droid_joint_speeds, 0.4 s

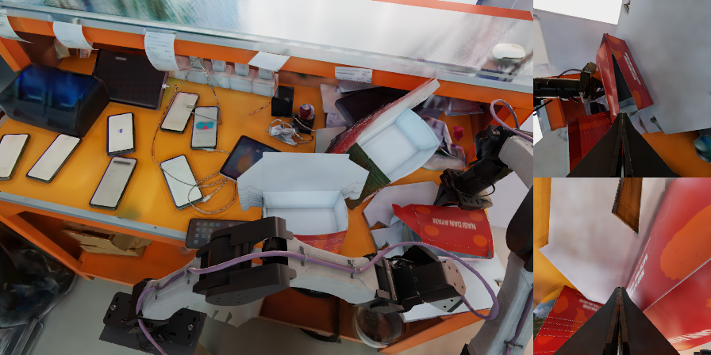R joints -5 131 104 -69 -17 68, 416 -296 55, -8 30 -95, -96 -29 -1, 0. L joints -75 131 95 -4 -35 65, 239 -235 112, 71 -46 -53, -44 30 -85, 0. Camera -97 37 812, 54 12 -83, 22 -97 0

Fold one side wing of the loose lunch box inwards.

[-0.02, -0.06, -0.11, 0.03, -0.02, -0.02, 1.00, 0.00, 0.00, 0.00, 0.00, 0.00, 0.00, 1.00]
